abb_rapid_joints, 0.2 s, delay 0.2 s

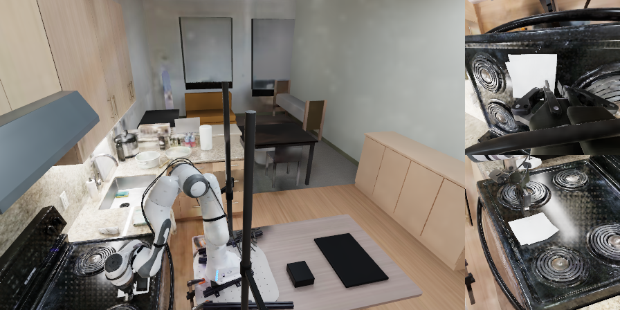R joints 4 6 17 -141 -30 136 46, 432 105 29, -1 -34 -94, 0 94 -34, 28. Camera 115 1016 1147, -18 -89 -42, -98 20 0
MoveAbsJ [4.0,6.2,16.9,-140.8,-30.4,135.8,45.9], vmax, fine, tool0;
g_MoveTo 28.0;

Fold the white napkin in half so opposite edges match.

MoveAbsJ [3.8,8.1,16.5,-140.5,-31.9,137.3,47.0], vmax, fine, tool0;
g_MoveTo 28.6;
